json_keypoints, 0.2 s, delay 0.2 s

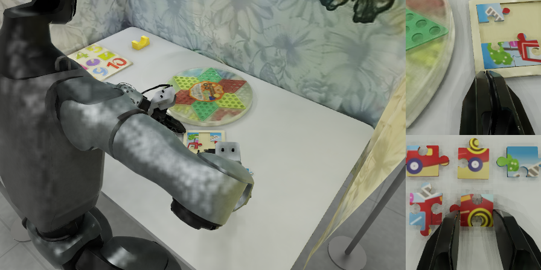R 193 -225 13, 43 35 -83, 60 -80 -2, 28. L 273 -23 13, 45 -69 -56, -84 -54 -1, 0. Camera -156 -451 579, 55 46 -70, 64 -77 0
{"right": {"points": [141.0, -266.4, 113.5, 178.4, -205.9, 13.9, 207.2, -244.0, 13.0]}, "left": {"points": [219.0, 60.4, 81.1, 264.9, -28.0, 13.4, 281.6, -17.1, 13.5]}}

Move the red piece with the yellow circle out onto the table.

{"right": {"points": [142.2, -267.3, 112.3, 177.3, -202.9, 13.1, 212.8, -248.9, 12.8]}, "left": {"points": [216.9, 62.6, 76.8, 261.9, -24.4, 6.8, 278.6, -13.4, 6.7]}}
